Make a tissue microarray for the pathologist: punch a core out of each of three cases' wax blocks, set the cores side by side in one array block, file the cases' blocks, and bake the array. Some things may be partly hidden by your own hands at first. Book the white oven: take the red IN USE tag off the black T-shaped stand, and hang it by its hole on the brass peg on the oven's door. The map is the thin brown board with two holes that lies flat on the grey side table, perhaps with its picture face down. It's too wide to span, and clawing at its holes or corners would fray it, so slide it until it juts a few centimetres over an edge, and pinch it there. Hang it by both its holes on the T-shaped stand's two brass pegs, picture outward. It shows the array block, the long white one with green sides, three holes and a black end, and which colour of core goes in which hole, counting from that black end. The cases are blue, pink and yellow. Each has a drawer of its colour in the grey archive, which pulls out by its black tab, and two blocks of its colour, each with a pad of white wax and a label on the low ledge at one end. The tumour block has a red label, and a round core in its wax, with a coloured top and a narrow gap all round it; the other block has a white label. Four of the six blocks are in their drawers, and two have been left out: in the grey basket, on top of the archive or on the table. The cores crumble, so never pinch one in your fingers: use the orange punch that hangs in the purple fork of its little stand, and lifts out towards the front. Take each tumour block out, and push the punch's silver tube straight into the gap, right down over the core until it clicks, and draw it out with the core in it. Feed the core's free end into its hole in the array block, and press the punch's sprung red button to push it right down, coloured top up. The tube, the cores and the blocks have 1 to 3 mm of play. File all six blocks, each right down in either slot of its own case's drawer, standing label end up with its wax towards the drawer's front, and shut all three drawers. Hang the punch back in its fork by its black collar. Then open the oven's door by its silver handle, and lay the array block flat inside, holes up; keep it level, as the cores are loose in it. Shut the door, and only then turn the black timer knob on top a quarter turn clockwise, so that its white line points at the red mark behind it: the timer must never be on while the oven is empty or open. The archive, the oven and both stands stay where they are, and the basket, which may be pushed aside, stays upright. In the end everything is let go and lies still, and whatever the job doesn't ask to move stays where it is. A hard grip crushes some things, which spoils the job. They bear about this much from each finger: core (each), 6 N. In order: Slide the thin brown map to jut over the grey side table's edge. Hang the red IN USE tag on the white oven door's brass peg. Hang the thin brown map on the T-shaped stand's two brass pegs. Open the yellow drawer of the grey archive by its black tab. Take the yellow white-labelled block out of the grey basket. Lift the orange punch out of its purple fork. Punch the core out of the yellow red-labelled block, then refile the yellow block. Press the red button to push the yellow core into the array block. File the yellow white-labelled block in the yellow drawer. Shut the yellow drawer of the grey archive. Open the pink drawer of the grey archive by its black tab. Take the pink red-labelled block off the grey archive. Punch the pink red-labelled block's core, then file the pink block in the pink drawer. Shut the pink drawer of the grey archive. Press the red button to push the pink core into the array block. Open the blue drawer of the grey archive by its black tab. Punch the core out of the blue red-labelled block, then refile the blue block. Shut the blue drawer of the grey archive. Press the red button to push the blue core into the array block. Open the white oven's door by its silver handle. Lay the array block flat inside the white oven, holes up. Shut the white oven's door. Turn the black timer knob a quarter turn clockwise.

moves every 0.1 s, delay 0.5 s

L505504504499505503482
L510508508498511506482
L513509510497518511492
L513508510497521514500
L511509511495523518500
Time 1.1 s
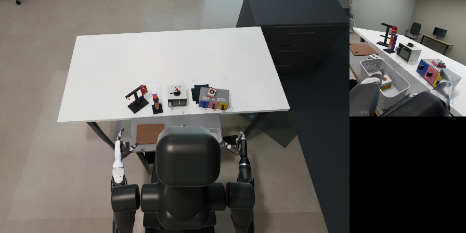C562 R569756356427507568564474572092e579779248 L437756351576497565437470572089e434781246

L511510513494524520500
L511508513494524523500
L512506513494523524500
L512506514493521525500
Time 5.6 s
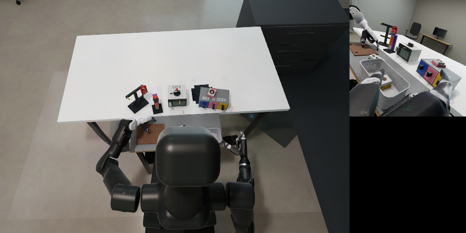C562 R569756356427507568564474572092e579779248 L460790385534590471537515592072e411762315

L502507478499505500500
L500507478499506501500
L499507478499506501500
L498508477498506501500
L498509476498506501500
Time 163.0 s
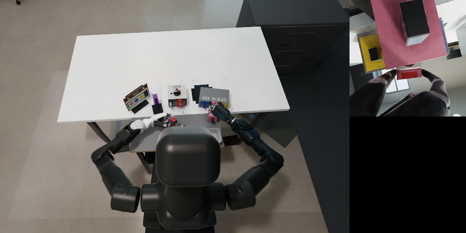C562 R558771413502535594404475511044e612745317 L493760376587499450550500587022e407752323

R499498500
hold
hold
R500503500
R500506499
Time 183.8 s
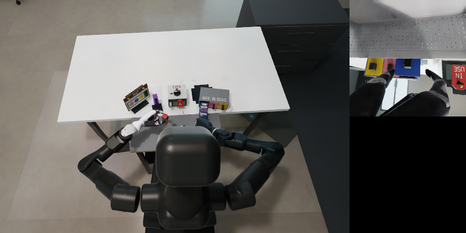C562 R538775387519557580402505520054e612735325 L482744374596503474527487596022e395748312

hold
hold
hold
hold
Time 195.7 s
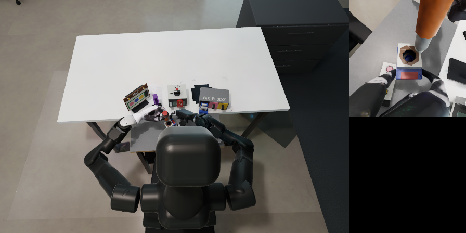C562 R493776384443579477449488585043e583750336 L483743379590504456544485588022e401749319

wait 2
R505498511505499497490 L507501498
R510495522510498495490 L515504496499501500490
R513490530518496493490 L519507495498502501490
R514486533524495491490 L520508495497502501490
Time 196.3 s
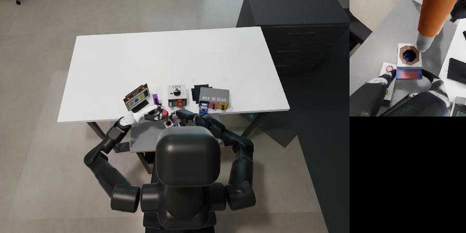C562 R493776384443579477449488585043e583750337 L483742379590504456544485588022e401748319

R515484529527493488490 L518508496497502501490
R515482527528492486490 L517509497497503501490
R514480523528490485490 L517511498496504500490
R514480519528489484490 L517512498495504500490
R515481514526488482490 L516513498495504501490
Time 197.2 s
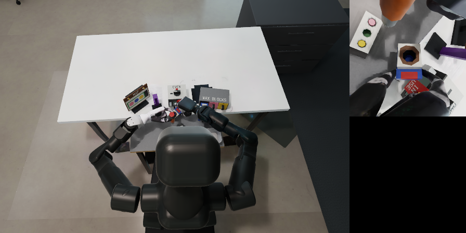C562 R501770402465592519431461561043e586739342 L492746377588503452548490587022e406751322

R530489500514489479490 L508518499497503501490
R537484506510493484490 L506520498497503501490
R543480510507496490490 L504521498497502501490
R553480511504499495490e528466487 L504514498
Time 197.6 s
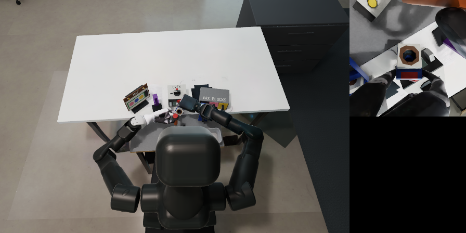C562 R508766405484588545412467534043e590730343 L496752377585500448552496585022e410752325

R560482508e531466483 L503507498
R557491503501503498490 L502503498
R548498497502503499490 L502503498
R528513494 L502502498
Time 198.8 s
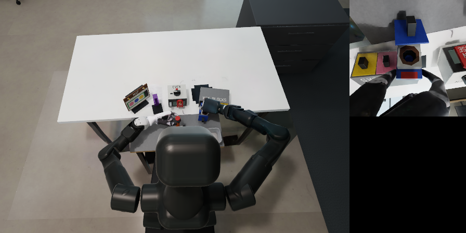C562 R543767404500580559402488516043e609712335 L499759378583499444556501583022e415754326

R499506500e497497503
hold
R498494503
R499497502
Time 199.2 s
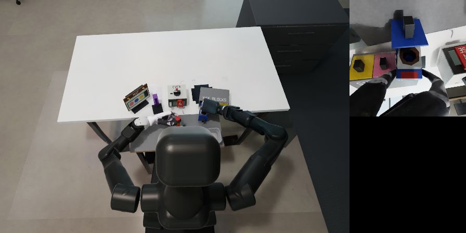C562 R542770406499580560402487515043e608714336 L499760378583498444556501583022e415754326

R500498501
hold
hold
hold
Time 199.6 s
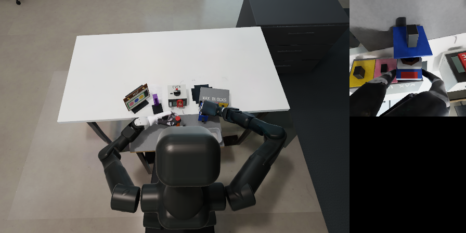C562 R542773405500580560402488515043e607714336 L499760378583499444556501583022e415754326

hold
R499503500
R498505500
R498506500
R499508499
R500509499
R501508499
R501507499
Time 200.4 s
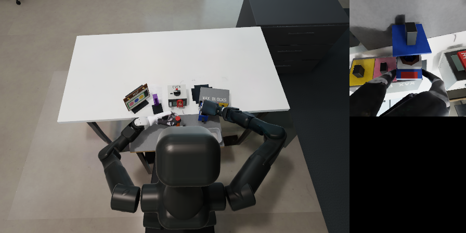C562 R542773405500580560402488516043e607714336 L499760378583499444556501583022e415754326

R502506499
R503505500e498496502
R506505501e498494502
R506504502
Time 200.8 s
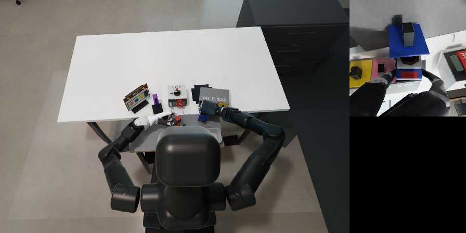C562 R541774406499580560402487516043e607715337 L499760378583499444556501583022e415754326

R505504503
R503504502501500498490
R501505500503501496490
R499506496506500494490
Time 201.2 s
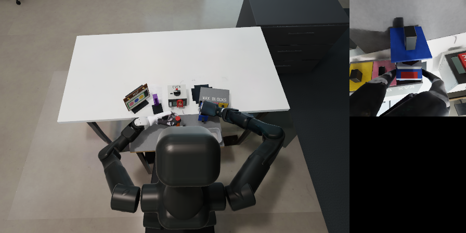C562 R542775406499580561402486516043e606715337 L499760378583499444556501583022e415754326

R497507494507500492490
R498506495505500495490
R498506494504500496490
R498507493504500495490
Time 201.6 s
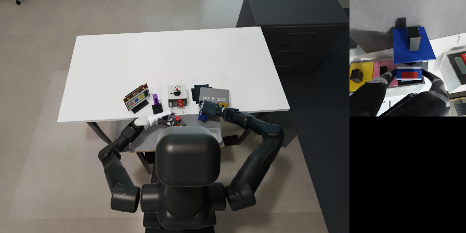C562 R543776407499579561402487516043e606715337 L499760378583499444556501583022e415754326

R497508492503499495490
R498509493502499496490
R498509494502500497490
R498508495
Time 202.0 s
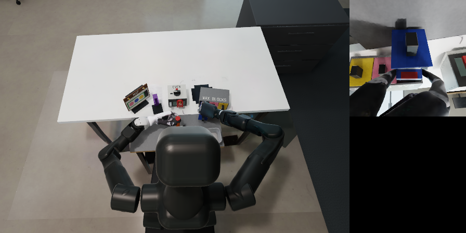C562 R542776406505573568401493515043e606715337 L499760378583499444556501583022e415754326

R499507496
R499505497
R500504497
R500504497
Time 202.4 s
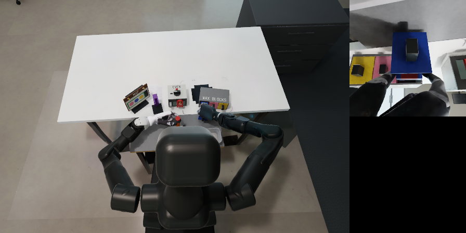C562 R542777405509568572401497516043e606716337 L499760378583499444556501583022e415754326

R500504497
R500504497
R500503498
hold
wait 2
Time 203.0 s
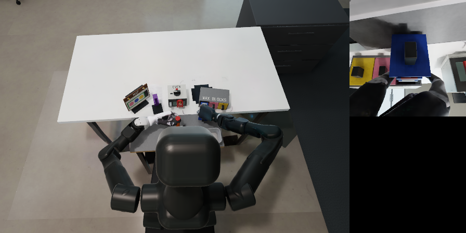C562 R541778405510568573401497516043e605717337 L499760378583499444556501583022e415754326

R500500500499500500520 L500502499
R500501500499500500520 L500504499
R500500500500500500516 L500505498
R500499501500500500505 L500505498499500500490
R500487495 L500503498
R500474490500500501500
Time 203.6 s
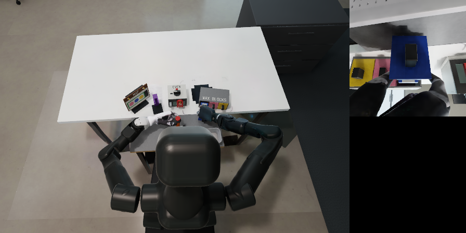C562 R541779404510568573401498516043e605717337 L499760378583499444556501583022e415754326

R500469484500499501500e515485489
R501468483501498500500e516484487
R503476474501493499500
R503479469503487498500
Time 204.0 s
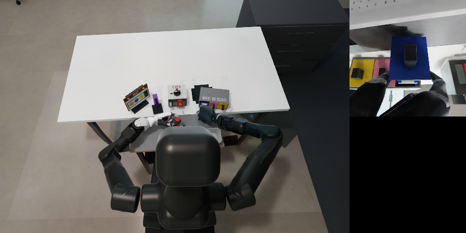C562 R541779403510569572401498515051e606717337 L499761377583498444556502583022e415755325

R502491473511489503460
R502504479518493508460
R503523486514505501477
R503536491508517492500e493550496
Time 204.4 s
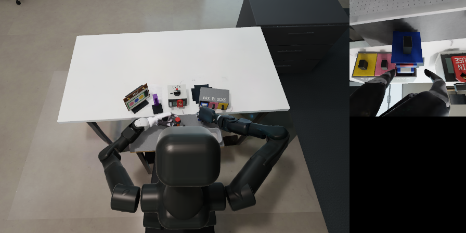C562 R539770396507570572401498512051e610713334 L499762377583498444556502583022e415755325

R495527498505518489500e484548505
R488525498500514491500
R490517497498506495500
R490504499
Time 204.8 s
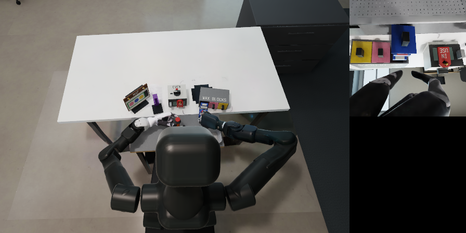C562 R539766389496553584400495499014e615714328 L499762377583498444556502583022e415755325

R496499500
hold
hold
hold
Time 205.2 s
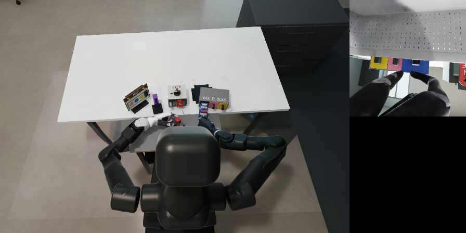C562 R541775389523546586403508522011e612727329 L499762377583498444556502583022e415755325

hold
R501503509501503497500 L500500501
R501508518501506495500
R500505526501504497500
R497501529e491507505
R501500531e493506504
R504501531
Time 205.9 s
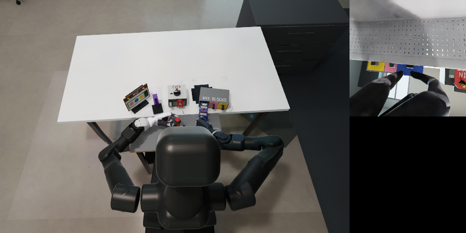C562 R539776389524547585403509522011e609729331 L499762377583498444556502583022e415755325

R505503531
R505501530
R503500520
R502499517
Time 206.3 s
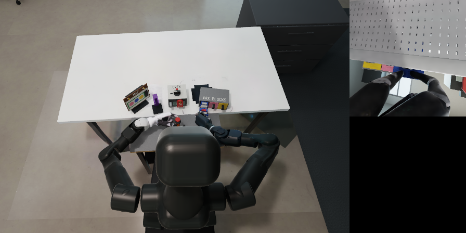C562 R540777399528543586404512525011e606730333 L499762377583498444556502583022e415755325

R502500516
R502500515
R501500512
R501500510
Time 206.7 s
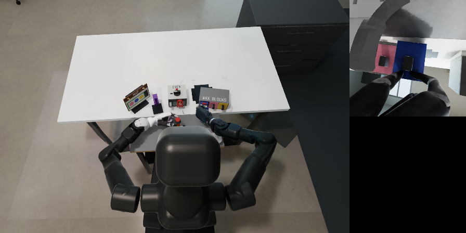C562 R541778409528544585404512526011e603731335 L499762377583498444556502583022e415755325

R500500509
R500500508
R500500508
R500500508
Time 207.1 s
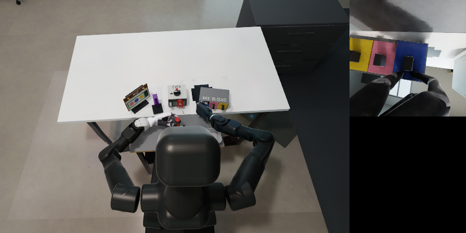C562 R542778415528544585404512526011e601730337 L499762377583498444556502583022e415755325

R500501506
R500501503
R500500502
hold
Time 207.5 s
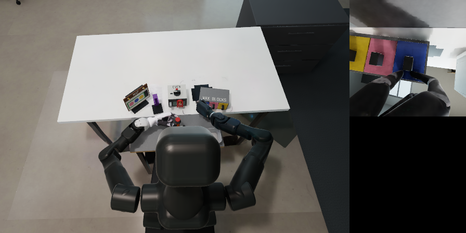C562 R542777418529544585404513526011e599730338 L499762377583498444556502583022e415755325

hold
hold
hold
hold
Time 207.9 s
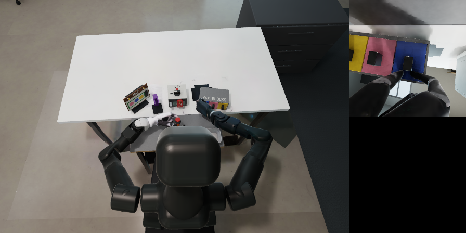C562 R542778420528544585404512525011e598730339 L499762377583498444556502583022e415755325

hold
L501499502
L501498503
L501499502
L500500500
L500501500
L500501500
L500502500
L500502499
L500503499
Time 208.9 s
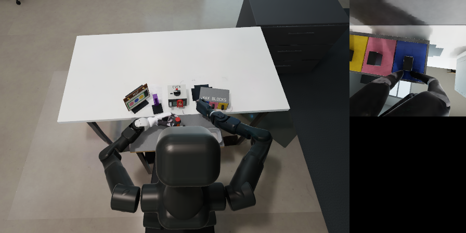C562 R542778420528544585404512525011e598730339 L499762377583498444556503583022e415755325

L500503500
L500505500
L501507500
L501505500
L501506499
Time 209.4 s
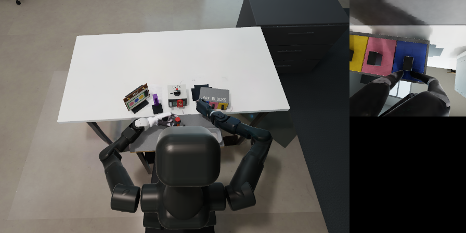C562 R542778420528544585404512525011e598730339 L499762377583498444556502583022e415756325

L500507500
L500506500
L500503500
hold
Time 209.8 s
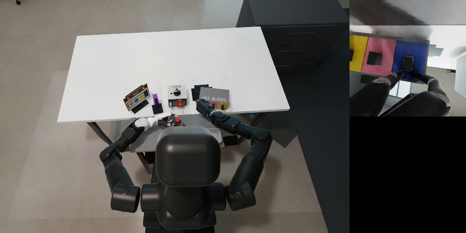C562 R542778420528544585404512525011e598730339 L499764378583498444556502583022e416756325

hold
hold
hold
hold
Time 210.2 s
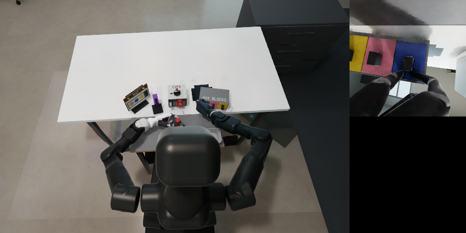C562 R542778420528544585404512525010e599730339 L499765378583498444556502583022e417757325

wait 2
R499495491
R498489481
R492483475498500504500
R490481476496501506500
R485476477493501512500
R480473476490501517500
R478471476487501522500
R476472476485501525500
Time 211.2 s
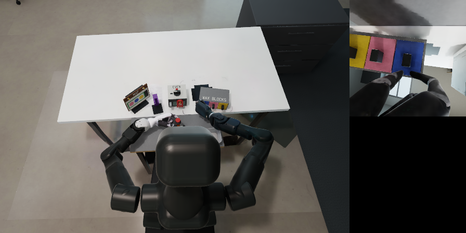C562 R540775415528545585404512525010e600729338 L499765378583498444556502583022e417757325

R477473479485501526500
R477475480484500526500
R477479481483500526500
R476481483483500526500e499515495
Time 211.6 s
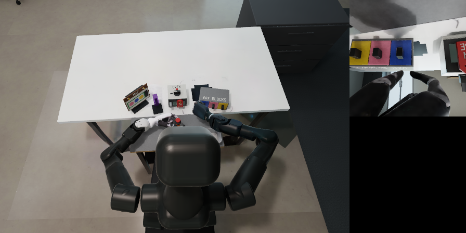C562 R533767405519560577404497526010e604726336 L499766378583498444556502583022e417757325

R476483484483500526500
R474487482481499526500
R473491482481498525500
R472489484482498526500
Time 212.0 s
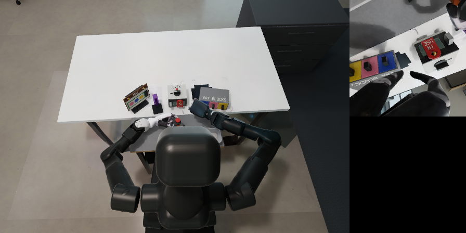C562 R523756396494579561410469530010e605726335 L499766378583498444556502583022e417757325

R473494484483498523500
R474499484485498520500
R474504483489498514500
R474508481492498509500
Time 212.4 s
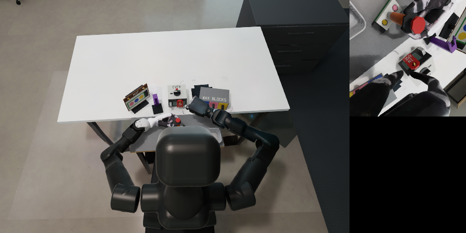C562 R514748390464584540424448540010e605731334 L499766378583498444556502583022e417757325

R483516487495499505500e486525494
R491523493498499502500e491523491
R497525497
R500522499
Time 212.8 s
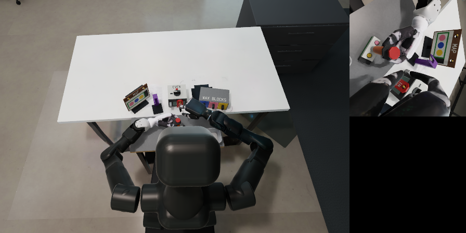C562 R504744383439576522439438549010e601739333 L499766378583498444556502583022e417757325

R500518499
R500519499
R500516499
R500508499
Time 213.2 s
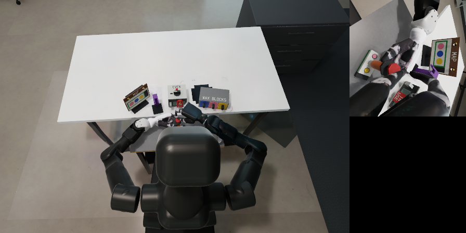C562 R499749380435574518442436551010e597747331 L499766378583498444556502583022e417757325

R500506499
R500506499
R500506499
R500505499
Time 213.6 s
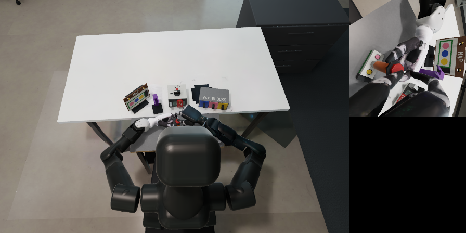C562 R498754380434573518443436551010e596750329 L499766378583498444556502583022e417757325

R500505499
R500505499
R500491499
R501477499
R513466499
R525461500
R534470501500502503500 L499492501500499499490
R536480499499504506500 L499484503
R537489496496508511500 L499479502
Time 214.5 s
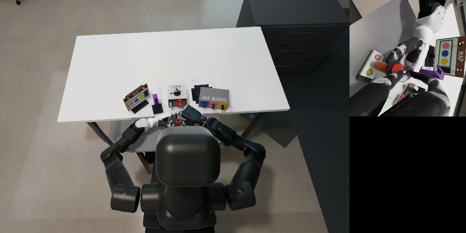C562 R498754380435574517443437552010e597749329 L499766378583498444556502583022e417757325

R539496494492511515500 L497479503
R540503491489514519500e518528453 L491479507501494499490
R540508490488516522500e512534447 L486481511501489499490
R536514487486516525500 L481487511501482499490
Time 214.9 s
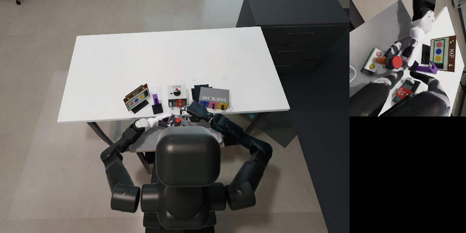C562 R506742379432572516445436554010e603744328 L500765377583498444556502583022e416757325

R534518486485516525500 L480494510500478499490
R532517486486516526500 L479501507500474499490
R530516486486515526500 L479503507500471498490
R527515487487513523500 L480505506499471498490
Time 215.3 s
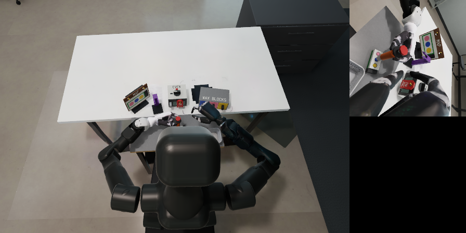C562 R520737378420556522469431565010e610750315 L499759378585497448552503585022e414756324

R525513488489512521500 L481507506499471498490
R526510489492510515500 L482508507499470498490e506518479
R526510490494507511500 L483508508499470498490e512517485
R517506494497504506500 L485510510499472499490
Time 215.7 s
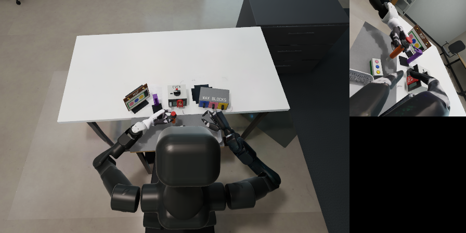C562 R534741375411531533507439579010e611761296 L492757383598497479521501598022e409759316

R507503497499502502500 L486509513499473499490
R502499499 L487508516499477498490e523512502
R502496500 L486504519500480498490e520507508
R502495501 L487504522500487499490
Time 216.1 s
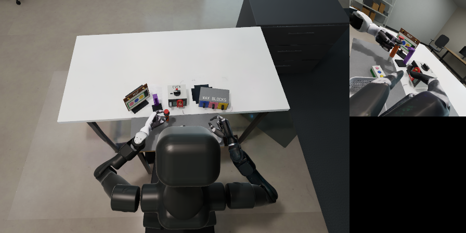C562 R543745371411514542532455583010e608768282 L482760387597497523477501597022e410766306

R501495501 L488499525501492498490
R501497501 L490495526501496498490
L492494526
L496492516
